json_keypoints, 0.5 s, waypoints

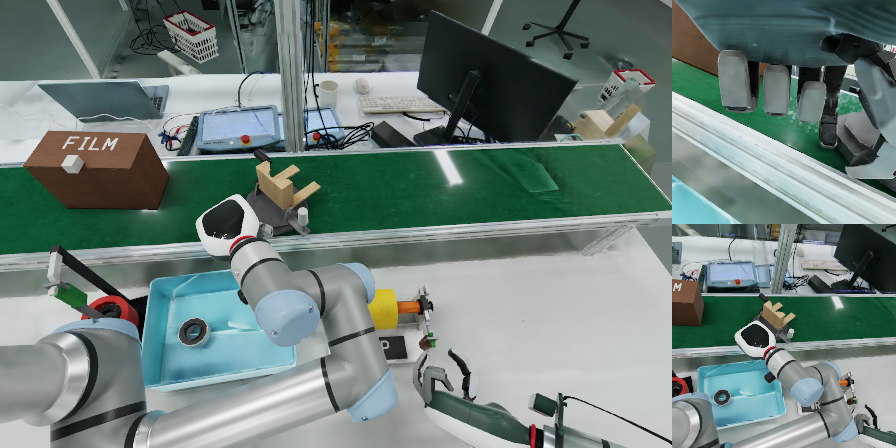R 299 -219 145, 93 7 -37, -8 100 0, 42, tips 30 83 194, 33 141 197, 32 113 125, 3 132 142, -23 143 118. L 554 181 189, 49 -29 -82, 39 91 -9, 25, tips -19 99 191, -21 136 197, -19 114 125, -3 124 104, 16 127 84. Camera 154 25 818, 56 -4 -83, 1 -100 6
{"right": {"points": [188.2, -228.3, 190.0, 301.7, -250.4, 145.2, 296.8, -188.6, 145.4], "thumb": [29.8, 82.9, 194.0], "index": [32.6, 141.0, 197.3], "middle": [32.4, 113.5, 124.6], "ring": [2.7, 131.5, 142.4], "little": [-22.7, 143.1, 118.5]}, "left": {"points": [495.7, 215.9, 287.2, 563.3, 201.1, 186.6, 545.7, 160.2, 190.7], "thumb": [-18.7, 98.7, 191.4], "index": [-21.3, 136.2, 196.6], "middle": [-18.6, 114.2, 124.5], "ring": [-2.7, 123.7, 104.2], "little": [16.3, 127.3, 83.8]}}

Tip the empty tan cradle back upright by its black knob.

{"right": {"points": [188.1, -228.6, 190.0, 301.8, -253.2, 145.3, 296.5, -186.2, 145.5], "thumb": [29.5, 83.7, 193.6], "middle": [32.4, 113.4, 124.7]}, "left": {"points": [491.9, 218.1, 287.2, 559.9, 204.2, 186.6, 541.5, 161.5, 190.9], "thumb": [-18.8, 98.6, 191.5]}}
